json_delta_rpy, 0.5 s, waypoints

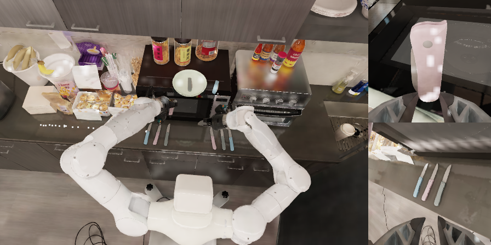R 463 -21 254, 20 70 -68, 29 -71 -65, 12. L 560 132 297, 67 -38 -63, 16 91 -38, 20. Camera -84 34 1216, 50 3 -87, 10 -100 2

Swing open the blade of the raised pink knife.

{"right": {"position": {"x": 8.1, "y": 40.0, "z": 1.6}, "rotation": {"roll": 8.1, "pitch": 1.5, "yaw": 2.3}}, "left": {"position": {"x": -35.0, "y": -36.8, "z": -42.0}, "rotation": {"roll": -8.8, "pitch": 0.3, "yaw": 9.0}, "grip": 0.00}}
